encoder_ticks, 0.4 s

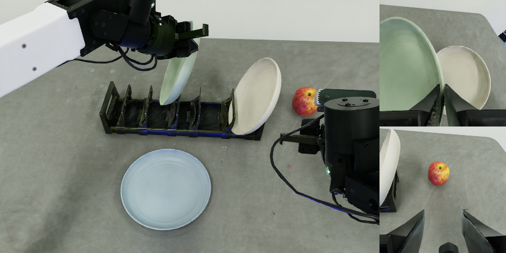R joints 21 60 45 -17 27 9, 342 -262 198, 84 -17 -52, -12 -98 13, 37. L joints -31 113 112 -35 9 -25, 472 -7 259, 60 -55 -59, -34 -84 43, 4. Camera -25 -45 612, 64 6 -77, 9 -100 0
2286,2734,2556,1851,2357,2145,37,1693,3331,3320,1654,2150,1761,4

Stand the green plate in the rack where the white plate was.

2286,2734,2556,1851,2357,2145,38,1648,3392,3401,1631,2109,1726,0
